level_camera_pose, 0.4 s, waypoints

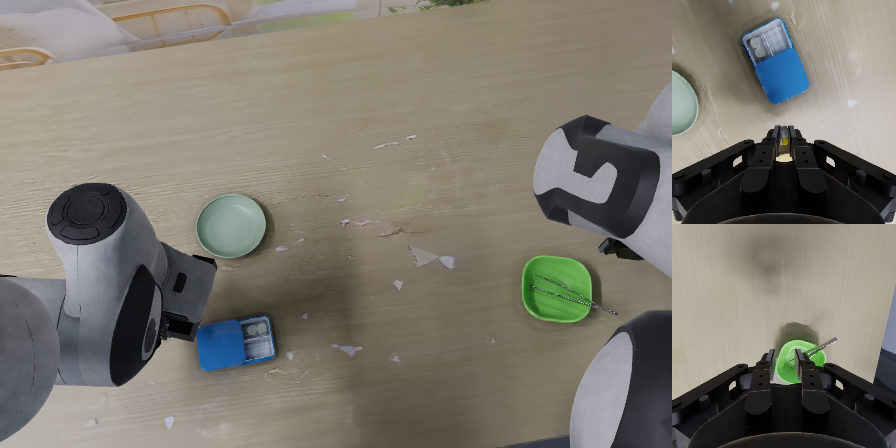R 339 850 368, 0 100 0, 21 0 -98, 24. L -221 918 270, -1 100 -2, -23 -2 -97, 11. Camera 983, 0 91 41, 100 0 0
R585713342500600500521500402024 L445729317499600498477498403011

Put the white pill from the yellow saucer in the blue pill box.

L464729314500600499510499401011
